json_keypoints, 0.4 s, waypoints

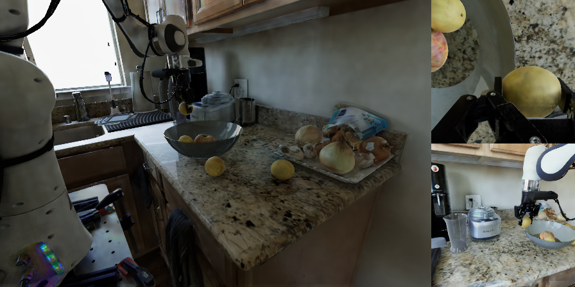R 494 338 150, 3 0 -100, -3 100 0, 60. Camera 105 -472 333, 51 78 -36, 82 -57 -5
{"arm": {"points": [490.9, 337.7, 270.1, 495.6, 297.7, 150.2, 493.2, 377.8, 150.1]}}

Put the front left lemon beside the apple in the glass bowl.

{"arm": {"points": [491.4, 282.2, 255.5, 503.9, 265.9, 135.6, 482.8, 299.9, 135.4]}}
